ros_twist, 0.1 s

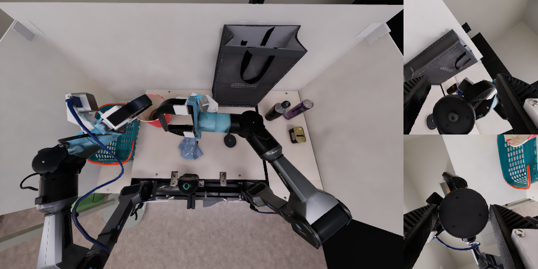R 252 86 364, 11 99 -11, -30 -7 -95, 74. L 280 127 417, 66 -76 2, -45 -37 81, 93. Camera 110 -25 690, 28 0 -96, 1 -100 0

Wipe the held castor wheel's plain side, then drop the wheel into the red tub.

right_twist: {linear: {x: 0.018, y: 0.001, z: 0.027}, angular: {x: 0.06, y: 0.07, z: -0.02}}
right_gripper: {position: 0.055}
left_twist: {linear: {x: -0.016, y: 0.013, z: 0.001}, angular: {x: -0.05, y: -0.06, z: 0.05}}
left_gripper: {position: 0.094}
